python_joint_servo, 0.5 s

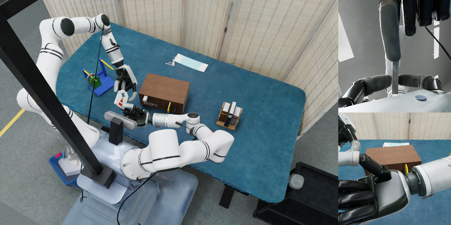R joints 39 -106 44 -71 156 59 -136, 203 79 282, -5 61 79, -10 79 -61, 7, tips -1 99 113, -14 108 146, -15 87 76, -34 78 72, -51 80 66. L joints -86 -66 9 -52 -13 -83 18, 243 95 295, -91 -41 7, 19 -57 -80, 71, tips 5 78 138, 19 140 151, 21 87 84, 37 78 73, 54 80 67. Camera -237 -341 1155, 48 22 -85, 42 -91 1
right.servo_j([0.689, -1.842, 0.773, -1.244, 2.729, 1.032, -2.376])
right.gripper.move(0.007)
right.move_thumb(-0.001, 0.099, 0.113)
right.move_index(-0.014, 0.108, 0.146)
right.move_middle(-0.015, 0.087, 0.076)
right.move_ring(-0.034, 0.078, 0.072)
right.move_little(-0.051, 0.080, 0.066)
left.servo_j([-1.501, -1.158, 0.162, -0.901, -0.221, -1.456, 0.321])
left.gripper.move(0.071)
left.move_thumb(0.005, 0.078, 0.138)
left.move_index(0.019, 0.140, 0.151)
left.move_middle(0.021, 0.087, 0.084)
left.move_ring(0.037, 0.078, 0.073)
left.move_little(0.054, 0.080, 0.067)

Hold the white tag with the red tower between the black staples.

right.gripper.move(0.000)
right.move_ring(-0.034, 0.079, 0.072)
left.servo_j([-1.467, -1.351, 0.141, -0.419, -0.234, -1.721, 0.296])
left.gripper.move(0.076)
